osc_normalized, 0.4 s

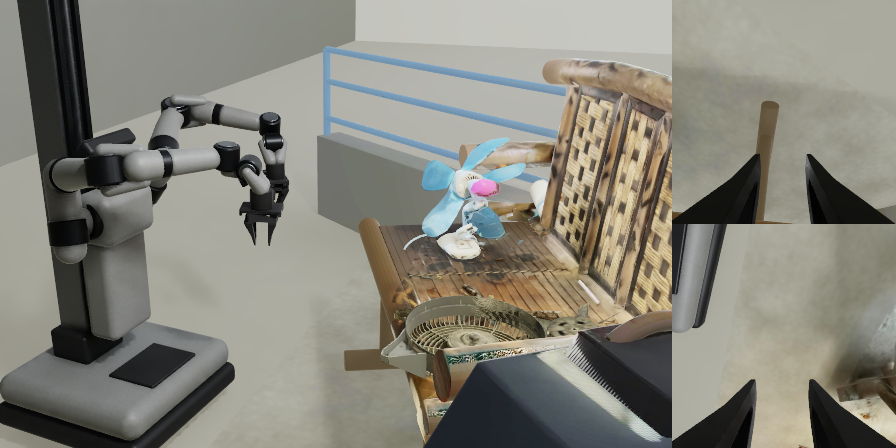R 467 42 132, -3 2 -100, 93 37 -2, 32. L 295 423 82, 0 0 -100, -63 78 0, 28. Base. Camera 1393 -1516 834, -40 85 -34, 91 42 0

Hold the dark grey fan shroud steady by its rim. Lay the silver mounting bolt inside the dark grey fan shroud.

[0.000, 0.000, 0.000, 0.000, 0.000, 0.000, 0.28, 0.000, 0.000, 0.000, 0.000, 0.000, 0.000, 0.38, 0.131, -0.008, -0.016]
